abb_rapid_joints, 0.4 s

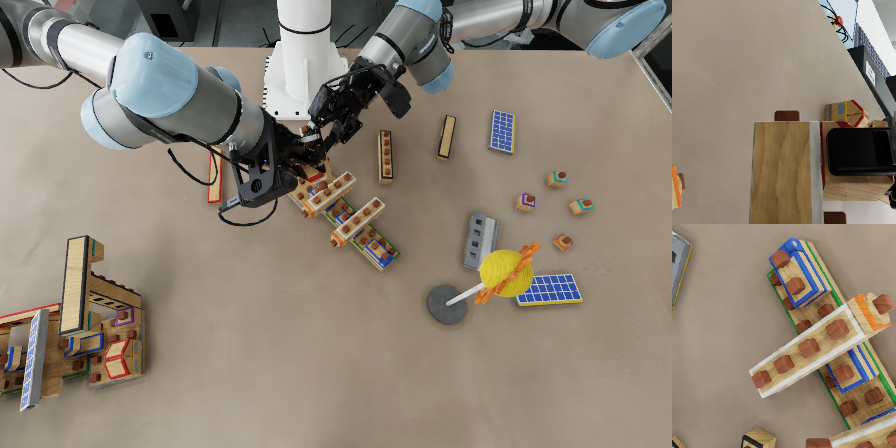R joints 41 -45 85 -59 140 72, 462 9 221, -20 52 -83, 8 -83 -54, 32. L joints -16 -113 -105 -147 -71 -104, 392 16 209, 56 -64 -53, 19 -52 83, 57. Camera 800 5 697, -43 7 -90, 6 100 5
T_ROB_R: MoveAbsJ [41.4,-45.3,85.3,-59.2,140.2,72.2], vmax, fine, tool0;
T_ROB_R: g_MoveTo 31.7;
T_ROB_L: MoveAbsJ [-15.6,-113.5,-104.8,-146.8,-70.8,-104.2], vmax, fine, tool0;
T_ROB_L: g_MoveTo 56.6;

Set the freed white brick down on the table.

T_ROB_R: g_MoveTo 0.8;
T_ROB_L: MoveAbsJ [-15.8,-113.8,-104.7,-146.4,-70.8,-104.0], vmax, fine, tool0;
T_ROB_L: g_MoveTo 16.4;
